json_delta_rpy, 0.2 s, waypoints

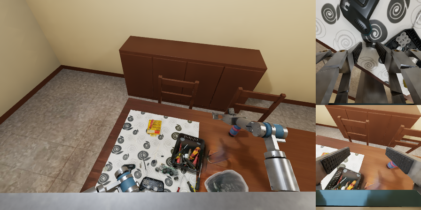R 636 -396 304, 75 0 -66, 1 -100 1, 93. L 262 147 27, 1 0 -100, 46 -89 0, 38. Base. Camera 54 -1 1040, 66 -1 -75, 0 -100 0

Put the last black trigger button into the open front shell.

{"right": {"position": {"x": -0.2, "y": -0.7, "z": 0.0}, "rotation": {"roll": 0.1, "pitch": 0.0, "yaw": 0.0}}, "left": {"position": {"x": -0.7, "y": -3.0, "z": -10.1}, "grip": 0.43}}
